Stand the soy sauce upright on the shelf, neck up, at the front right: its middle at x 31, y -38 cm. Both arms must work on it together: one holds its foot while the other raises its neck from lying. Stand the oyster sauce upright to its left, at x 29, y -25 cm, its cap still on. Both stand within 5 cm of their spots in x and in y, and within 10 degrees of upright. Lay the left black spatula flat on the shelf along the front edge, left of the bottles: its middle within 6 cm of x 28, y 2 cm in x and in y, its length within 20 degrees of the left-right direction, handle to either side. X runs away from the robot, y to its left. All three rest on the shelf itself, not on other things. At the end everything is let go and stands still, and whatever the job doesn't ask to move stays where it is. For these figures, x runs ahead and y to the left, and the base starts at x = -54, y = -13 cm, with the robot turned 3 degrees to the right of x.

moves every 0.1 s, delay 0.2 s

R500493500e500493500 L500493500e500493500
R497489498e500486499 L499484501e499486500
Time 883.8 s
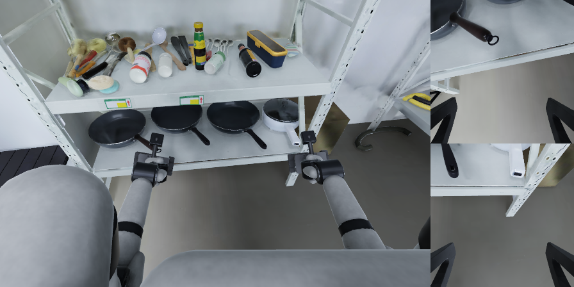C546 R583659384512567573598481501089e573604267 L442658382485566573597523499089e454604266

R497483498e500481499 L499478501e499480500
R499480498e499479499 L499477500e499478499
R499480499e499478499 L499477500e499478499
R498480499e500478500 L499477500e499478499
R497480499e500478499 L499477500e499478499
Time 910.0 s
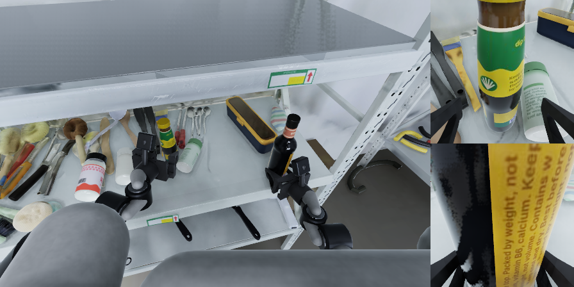C547 R547640357458514590590498543060e571612228 L461626362525527593597500474079e426594237

R507510485495500499517 L504497512
R511508475496500499509 L504497505e508505502
R515506468495499500500 L503498502e508506499
R517505465495499499500 L501496502
R516504466495499499500
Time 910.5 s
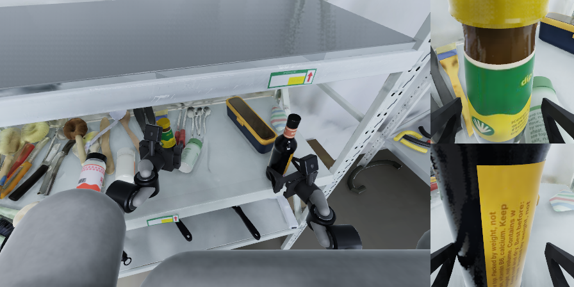C547 R551633354458510590591497542087e573610224 L463626371525525593597500474079e431598244

R510508472495500500500e513486477 L501499500499501500492
R507510479495500500500e514488484 L501498500499501500492
R503511488496500499500 L500497500500500500485e505503498
R503509494497500499500 L500497501500500500485e506503498
R501511495497500499500 L501498500500500500485
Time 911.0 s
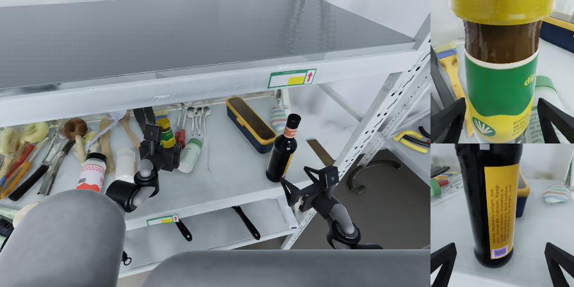C547 R557631343457512590590498543087e577606213 L463626371525526593597500474068e432599244

R501510495497500499500 L501500499500500500485
R501511495496501499500 L500499499500500500485
R501511495496501499500 L500499499500500500485
R501509496497501500500 L501500499500500500485
R501505498 L500500500500500500492
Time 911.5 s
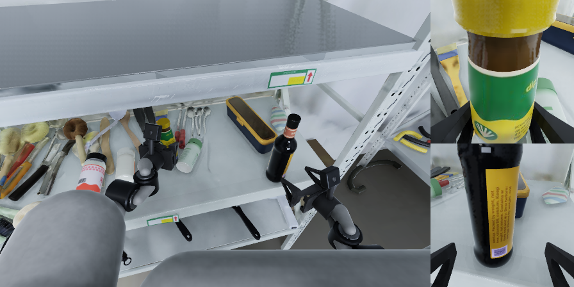C547 R557631343457512590590498543087e577606213 L463626371525526593597500474049e433600244

R501503499 L500500500500500500492
L501499500500500500492
hold
hold
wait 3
L499491500
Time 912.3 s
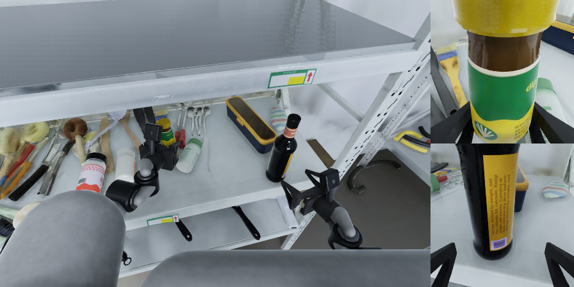C547 R558633342458514590590498543087e577605212 L463626371525526593597500474048e434600243

L499483500
L499467499
L499453500
L508445499504503500490
L518452494503507500490e495495499
L534468486503511500490e497496497
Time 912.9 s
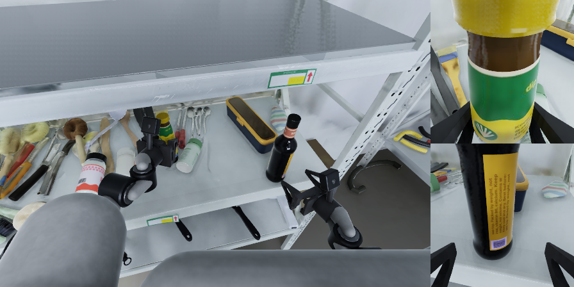C547 R558633342458514590590498543087e577605212 L464617369526529592596498473048e432599242

L546480481503514499490
L554492477502517500490
L554494478502516500490
L554496480503516500490
L555494482504516499490
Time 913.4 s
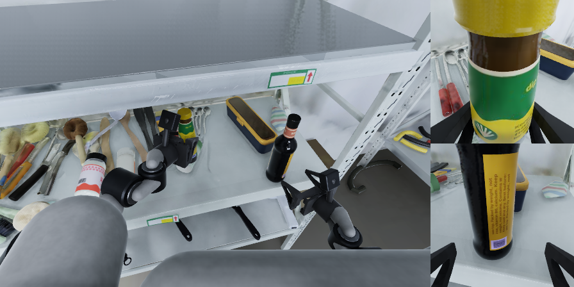C547 R558633342458514590590498543087e577605212 L482610361543529586589499455048e429597241

L550496486505514499490
L546501489504513499490e500495518
L539507493503510499490e503497518
L533508497505508500490
L523507502505505499490
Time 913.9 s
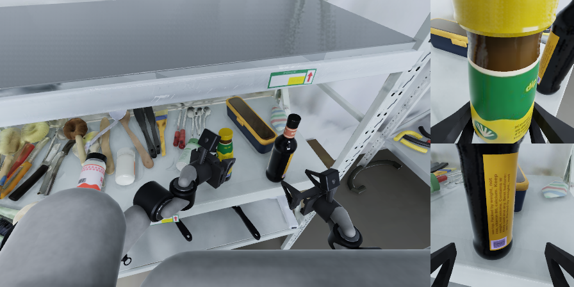C547 R558633342458514590590498543087e577605212 L511618349566529569573497432048e431597244

L520505501503504498490
L511500504503502498490
L505499505503501499490e500497508
L502499503e497495507
L500498503
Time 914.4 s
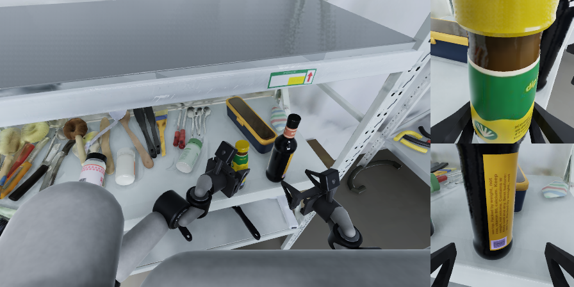C547 R558633342458514590590498543087e577605212 L520626347570528565568499427048e435599247

L498497503
R500498500 L498497503
L498497502
L498497502
R500498500 L498497502
R500498500 L498497502
L499497502
R500498500 L499497502
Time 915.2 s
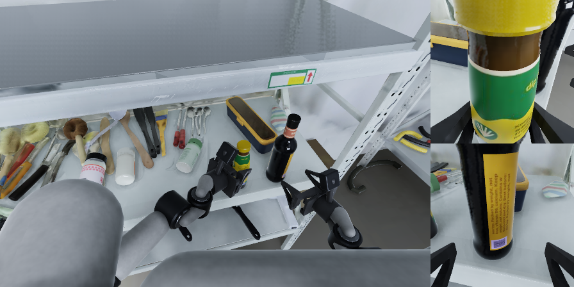C547 R558633342458514590590498543087e577605212 L521626348572526565567499426048e435599248

L500497501
L500497501
L500497501
L500497501
L500497500
L500498500
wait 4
L500499500500500499520
L500499500500500499520
L501499499499500500514
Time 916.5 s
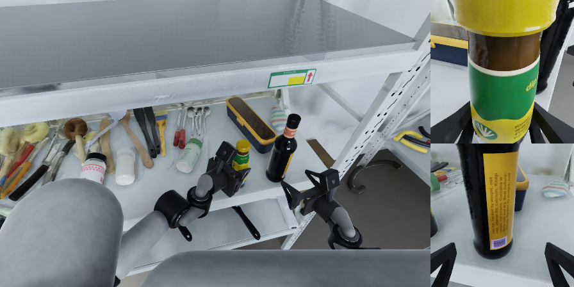C547 R558633342458514590590498543087e577605212 L521626348571526565568500426048e434599248

L501500499
hold
hold
hold
L493496494
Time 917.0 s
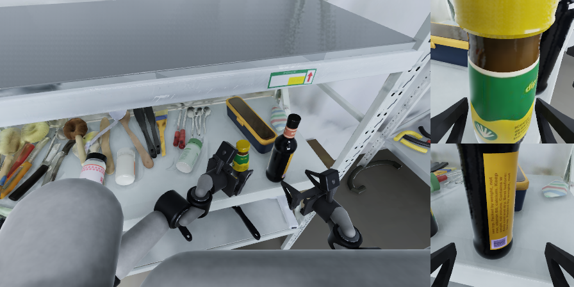C547 R558633342458514590590498543087e577605212 L521626348571526565568500426066e434598248

L486492488
L475489484500498501507
L470490480499497501507
L462493489497491502500e471470491
L458497498495485503496e476472496
L453499508494480504492
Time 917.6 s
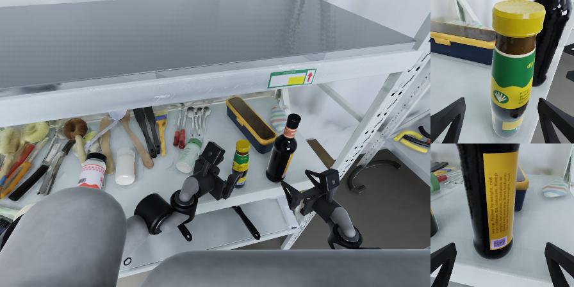C547 R558633342458514590590498543087e577605212 L510621343568527568571499430072e426592244

L451500513493478504491
L451503515492477504490
L452501516492477504493
L455501521491478503491e544549479
L460502524489477499494e565561488
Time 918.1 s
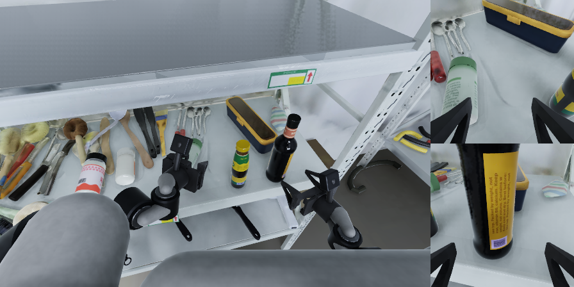C547 R558633342458514590590498543087e577605212 L484621349535540585592499462058e421587243

L465503529487478496491
L463497537488478496494
L459492543489477498491e572524555
L463491543488478497494
L467493542488479496491
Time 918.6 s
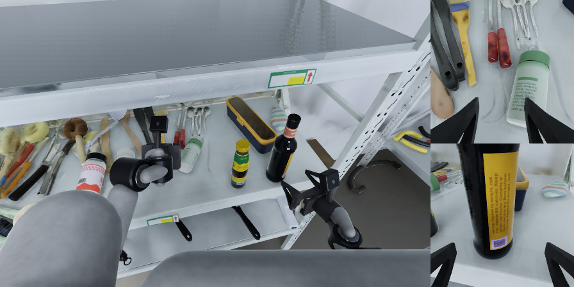C547 R558633342458514590590498543087e577605212 L463624363502561580600497500043e448607248

L465492542488479498494
L468496540489481498491
L471499538490483498494
L478509533493489499500
L485515530497494499500
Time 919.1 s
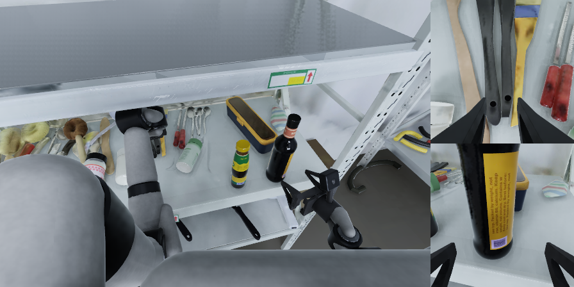C547 R558633342458514590590498543087e577605212 L443625382478578559593499537029e471602280

L489523524499497499500e504477521
L487528518e505481517
L498520515
L501510512
L498500509
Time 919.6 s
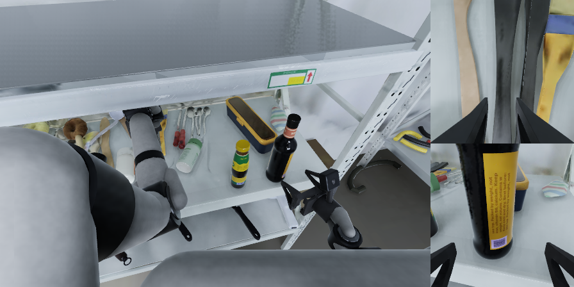C547 R558633342458514590590498543087e577605212 L435638394473582551589501545027e474590294

L497496505e504495503
L498498501e505498501
hold
L503499502
L502499502
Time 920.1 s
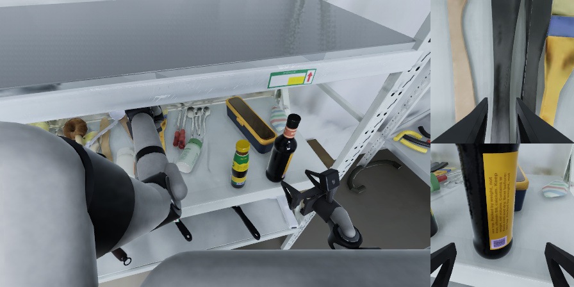C547 R558633342458514590590498543087e577605212 L434640396473582551589501545027e474587296

L500498501
L501498501
hold
hold
hold
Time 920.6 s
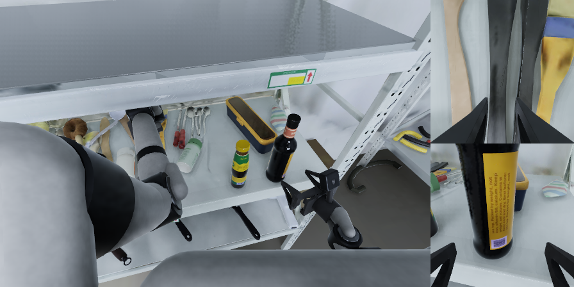C547 R558633342458514590590498543087e577605212 L435639396474581552589500545027e474587296

hold
L498501501
L496503502500501501500
L494504502
L493501501e505494503
L494500502e507492505
L499501505
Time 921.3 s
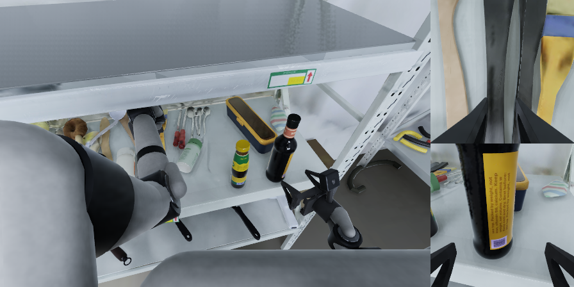C547 R558633342458514590590498543087e577605212 L435641397474581553590500544027e474586297

L503502506
L498502504
L496503503
L496501502e503492504
L495500501e503492504
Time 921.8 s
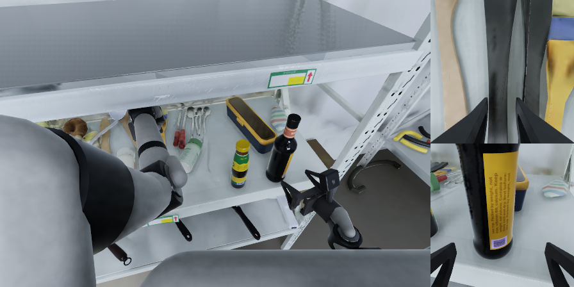C547 R558633342458514590590498543087e577605212 L434644399474581553590501544027e474582300

L497499503
L500501504
L496500503
L494499500501499501492
L495498499501499501492e502498501
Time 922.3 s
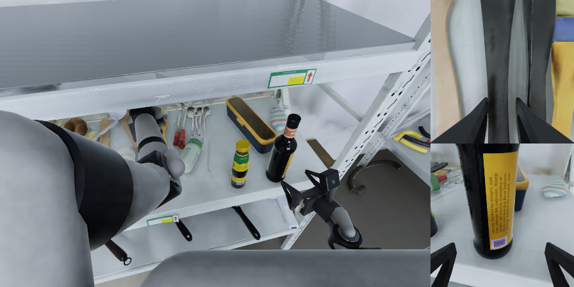C547 R558633342458514590590498543087e577605212 L433645400474581553590501543027e474579302

L497499498500499500486e502497501
L502500499499500499486
L501500499499500500492
L500500499499500500492
L500500499499500500492
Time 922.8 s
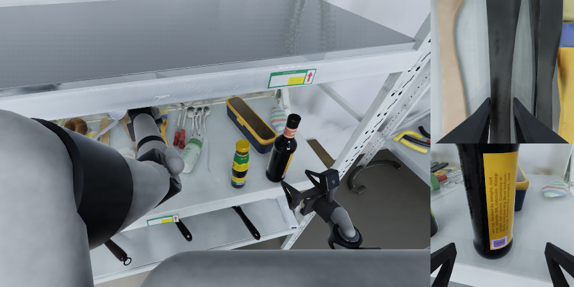C547 R558633342458514590590498543087e577605212 L432645400473580554590501544022e474578302

hold
hold
hold
L500493496
L500485494
L503477487501503500490
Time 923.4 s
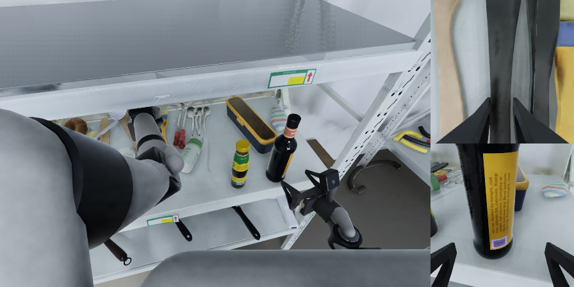C547 R558633342458514590590498543087e577605212 L432645400473581553590501544022e474579301

L508471481501506499490
L508472468501510499490
L506476458500514499490
L503486452499517501490
L499493451499519502490
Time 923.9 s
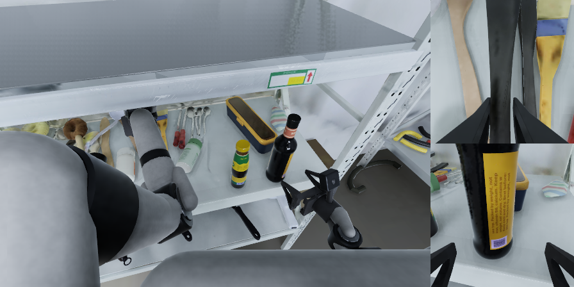C547 R558633342458514590590498543087e577605212 L435630391481580557595499533022e476592291

L503499455499523501490
L506500458499525501490
L507501458499526502490
L509501458499526502490
L508501459500526501490
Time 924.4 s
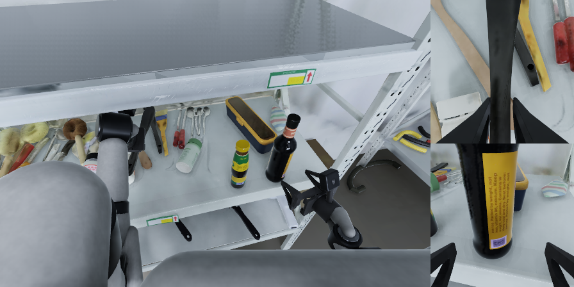C547 R558633342458514590590498543087e577605212 L438627369503580560600500495022e453605265

L506500460500526501490
L509503462499527501490
L511506463499527501490
L509508465500526501490
L510510466499526500490
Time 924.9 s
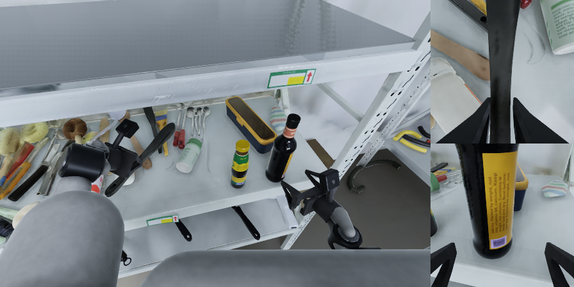C547 R558633342458514590590498543087e577605212 L442628350529580553587501451022e435601242

L510511466498526500490
L509510467499527500490
L506515470499525500490
L506519473499524500490
L504521482499519500490
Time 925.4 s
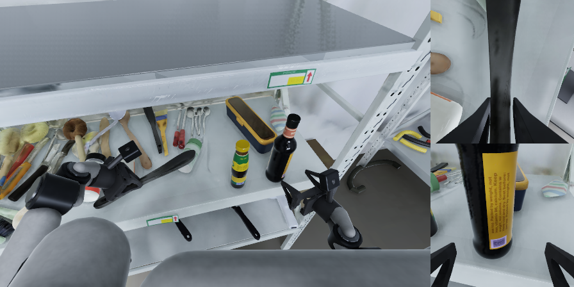C547 R558633342458514590590498543087e577605212 L446632336547580537559503419022e431597228

L502522489499515500490
L504519493499510500490e489489504
L503512497500506500490e490491504
L500505501
L502503500
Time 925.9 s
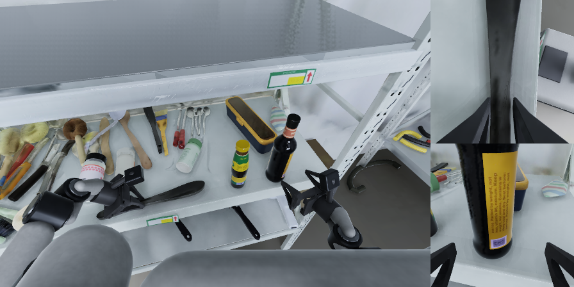C547 R558633342458514590590498543087e577605212 L447644327556580520532500405022e427593226

L502501500
L502501500
L502501500
L502501499
L502500499
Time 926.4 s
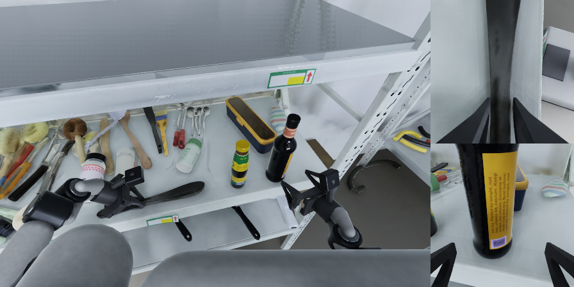C547 R558633342458514590590498543087e577605212 L447645327556580520531502405022e426592227

hold
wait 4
L501500499500500500517
L501499499500500500517
L501499500500500500512
L499497501
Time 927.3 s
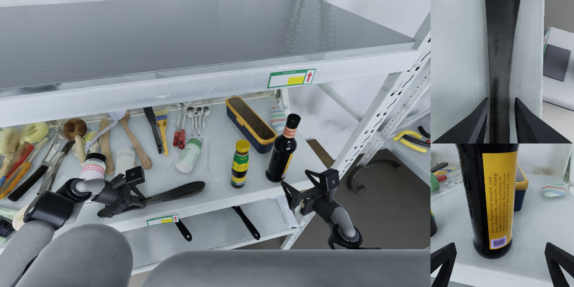C547 R558633342458514590590498543087e577605212 L448645327557580520531502405030e426592227

L499497501
L499497501
L497490500
L494482499
L489471495499500500509
L489465490499500499509
L486465485499500499505
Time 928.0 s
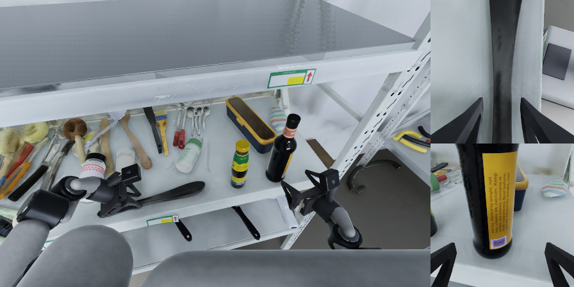C547 R558633342458514590590498543087e577605212 L445641327556580520531502405038e426592226

L487467482e497489485
L491477484e495487487
L495485487
L501494491
L500496497
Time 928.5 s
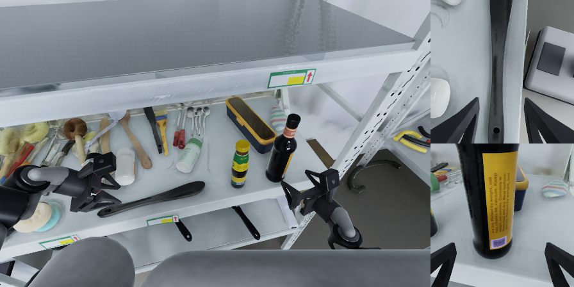C547 R558633342458514590590498543087e577605212 L438625321556580521532503405044e425589221

L501498498
L501498498
L501498499
L501498498
L501498499
L500498500
hold
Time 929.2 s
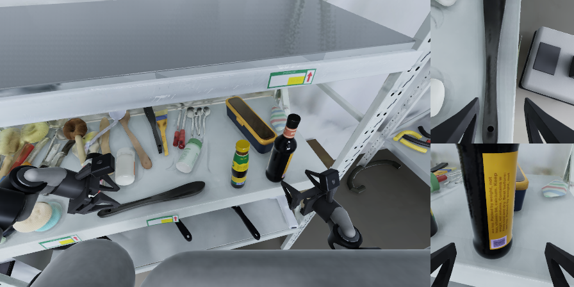C547 R558633342458514590590498543087e577605212 L438625320556580520531502405044e425588220

hold
hold
hold
hold
hold
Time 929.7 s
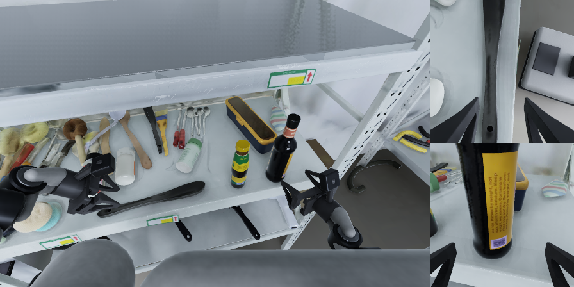C547 R558633342458514590590498543087e577605212 L438625320556580520531501405044e425588220

hold
hold
hold
hold
hold
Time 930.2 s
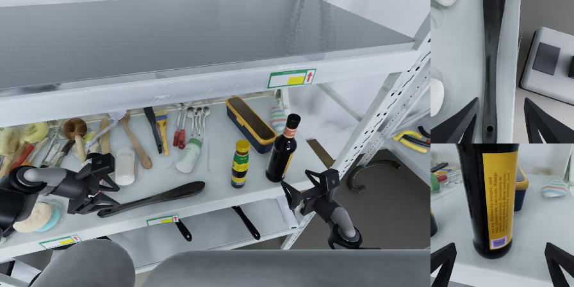C547 R558633342458514590590498543087e577605212 L438625320556580519531501405044e425588220

hold
hold
hold
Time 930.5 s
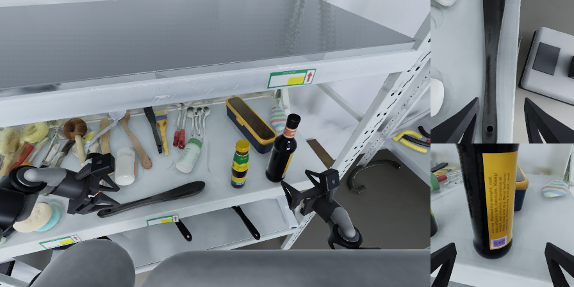C547 R558633342458514590590498543087e577605212 L438625320556580519531501405044e425588220

hold
hold
hold
hold
hold
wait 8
done
